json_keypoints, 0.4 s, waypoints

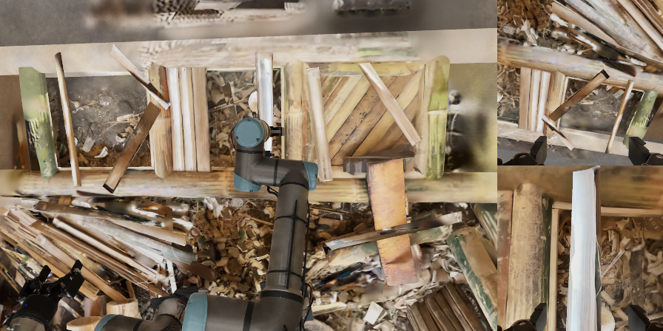R 602 -256 199, 0 1 -100, 20 98 1, 87. L 372 272 596, 49 0 -87, 0 100 0, 87. Camera 586 -403 1446, -7 17 -98, -21 -97 -15
{"right": {"points": [602.8, -257.0, 318.9, 591.4, -308.3, 198.5, 613.2, -203.9, 199.2]}, "left": {"points": [313.8, 272.1, 701.1, 372.3, 325.5, 596.1, 371.8, 218.2, 596.2]}}

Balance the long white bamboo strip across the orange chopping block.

{"right": {"points": [638.0, -264.6, 255.6, 627.0, -316.4, 135.3, 648.7, -211.6, 135.8]}}
